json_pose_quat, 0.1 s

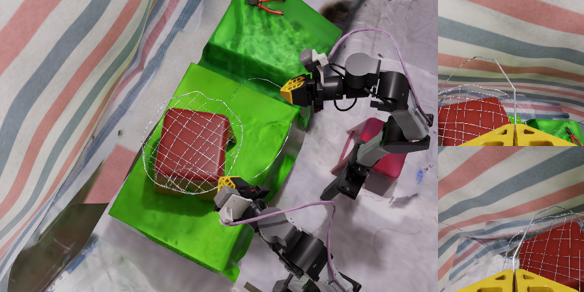R 305 -105 567, 85 48 -24, 31 -80 -52, 0. L 321 159 573, 93 -31 -22, -16 -85 51, 0. Camera 212 365 1583, 15 -26 -95, -86 -50 0
{"right": {"position": [0.305, -0.105, 0.567], "rotation": [0.318, -0.786, 0.020, -0.530], "gripper": 0.000}, "left": {"position": [0.321, 0.159, 0.573], "rotation": [0.263, 0.775, 0.089, 0.568], "gripper": 0.000}}

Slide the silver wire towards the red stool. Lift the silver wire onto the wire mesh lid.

{"right": {"rotation": [0.318, -0.787, 0.021, -0.529]}, "left": {"rotation": [0.262, 0.776, 0.090, 0.567]}}
